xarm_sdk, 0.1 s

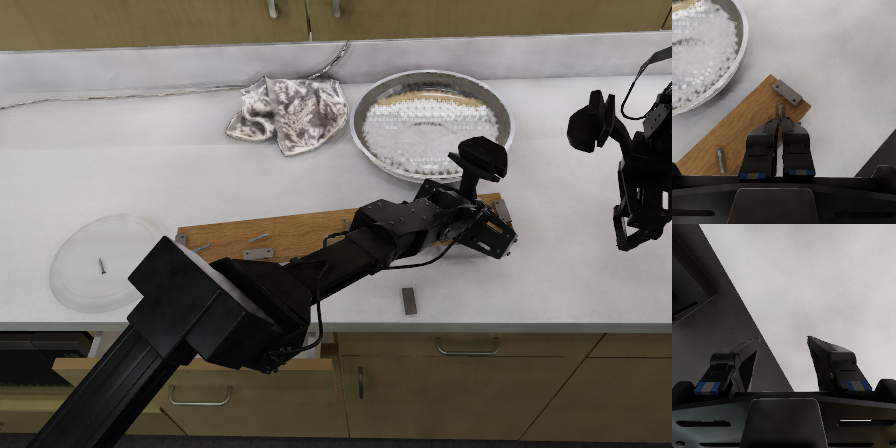R 375 -438 135, -1 0 -100, 87 -49 -1, 62. L 458 -269 78, 47 -58 -67, -78 -63 -1, 2. Camera -6 -18 715, 61 -3 -79, -13 -99 -6
right.set_servo_cartesian([374.6, -438.0, 134.9, -179.6, 0.2, 60.9])
right.set_gripper_position(810)
left.set_servo_cartesian([458.4, -268.8, 78.0, -179.5, -47.9, -51.7])
left.set_gripper_position(31)

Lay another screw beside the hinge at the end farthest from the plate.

right.set_servo_cartesian([374.6, -438.0, 134.8, -179.5, 0.2, 61.0])
right.set_gripper_position(825)
left.set_servo_cartesian([457.8, -269.7, 79.9, -179.5, -47.9, -51.6])
left.set_gripper_position(227)
